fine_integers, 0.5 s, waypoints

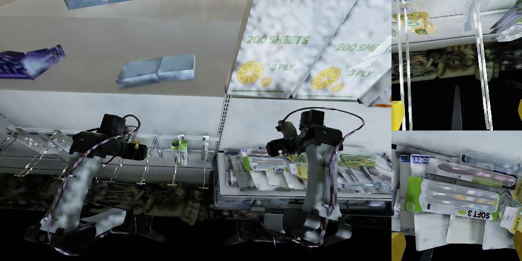R 280 -366 303, 42 1 -91, 22 -97 9, 90. L 235 279 294, 42 -4 -90, -9 -100 1, 94. Camera -99 -8 882, 62 2 -79, 5 -100 1
27973,-36552,30302,30042,3591,6594,9012,23483,27895,29425,30378,-1386,6785,9440

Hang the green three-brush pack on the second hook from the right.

29168,-37164,26333,28818,10199,4682,8438,16201,18844,26974,29504,-2544,6619,9440
